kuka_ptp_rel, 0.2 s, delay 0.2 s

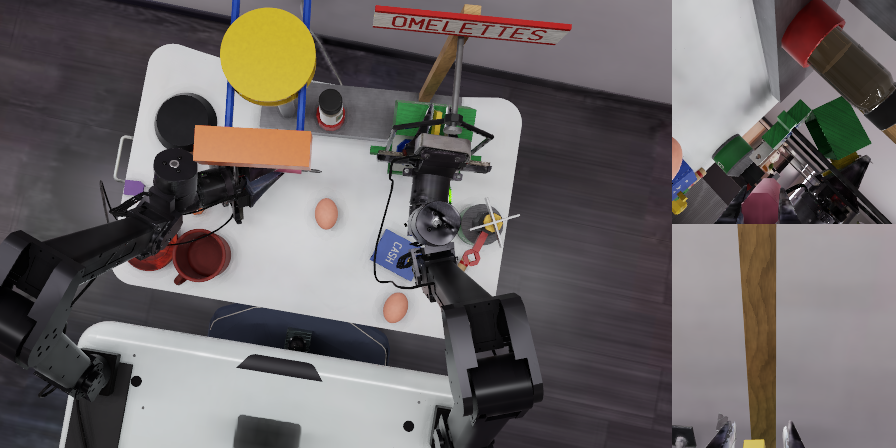R joints 20 119 44 76 17 -1, 495 -186 189, 100 4 -1, 4 -100 1, 23. L joints -19 113 42 43 36 -110, 383 57 105, 46 -79 -40, 70 5 71, 15. Camera 262 -67 999, 5 1 -100, 16 -99 0

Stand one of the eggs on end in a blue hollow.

R: PTP_REL {A1 -0.08, A2 0.00, A3 -0.01, A4 -0.02, A5 -0.10, A6 0.00}
R: GRIP(24.4)
L: GRIP(0.0)
